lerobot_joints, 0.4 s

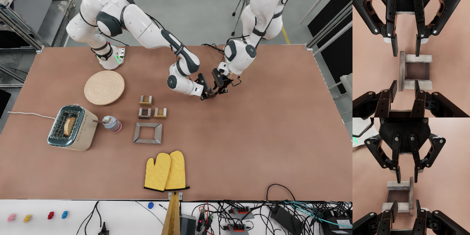R joints 62 51 -1 -83 71 148 -102, 321 231 66, -20 67 -71, 96 29 0, 38. L joints -54 -3 11 -165 -58 171 89, 301 300 64, 7 -27 -96, -96 -29 2, 37. Camera 828 28 931, -35 -1 -94, 0 100 -1
{"right_j1.pos": 62.3, "right_j2.pos": 50.6, "right_j3.pos": -1.2, "right_j4.pos": -82.6, "right_j5.pos": 70.9, "right_j6.pos": 147.8, "right_j7.pos": -102.2, "right_grip.pos": 43, "left_j1.pos": -53.8, "left_j2.pos": -3.1, "left_j3.pos": 11.4, "left_j4.pos": -164.8, "left_j5.pos": -58.3, "left_j6.pos": 171.1, "left_j7.pos": 88.6, "left_grip.pos": 42}

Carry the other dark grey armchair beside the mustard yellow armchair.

{"right_j1.pos": 62.9, "right_j2.pos": 54.1, "right_j3.pos": -1.5, "right_j4.pos": -78.2, "right_j5.pos": 70.6, "right_j6.pos": 148.5, "right_j7.pos": -100.7, "right_grip.pos": 43, "left_j1.pos": -54.2, "left_j2.pos": 1.1, "left_j3.pos": 11.3, "left_j4.pos": -162.2, "left_j5.pos": -59.7, "left_j6.pos": 172.2, "left_j7.pos": 89.8, "left_grip.pos": 42}
